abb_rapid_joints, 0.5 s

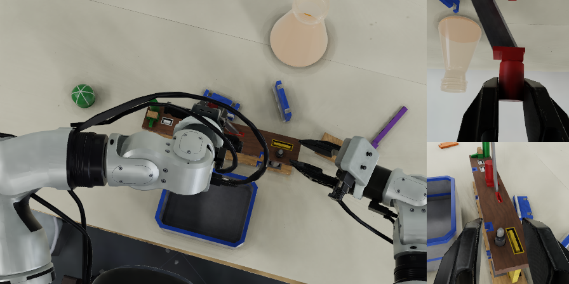R joints -47 -68 46 24 64 -8 70, 314 -130 133, 24 94 -26, 97 -25 -1, 28. L joints -110 44 -82 -13 30 -9 -72, 340 9 189, 70 0 -71, 2 100 2, 15. Camera 102 -44 918, 25 6 -97, 22 -98 0
T_ROB_R: MoveAbsJ [-46.5,-67.6,45.6,24.1,64.1,-8.1,69.6], vmax, fine, tool0;
T_ROB_R: g_MoveTo 28.1;
T_ROB_L: MoveAbsJ [-109.8,44.3,-82.1,-12.7,29.6,-9.0,-72.5], vmax, fine, tool0;
T_ROB_L: g_MoveTo 15.5;

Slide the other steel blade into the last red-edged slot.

T_ROB_R: g_MoveTo 28.3;
T_ROB_L: MoveAbsJ [-108.5,43.4,-82.5,-12.3,31.1,-8.0,-71.0], vmax, fine, tool0;
T_ROB_L: g_MoveTo 0.0;
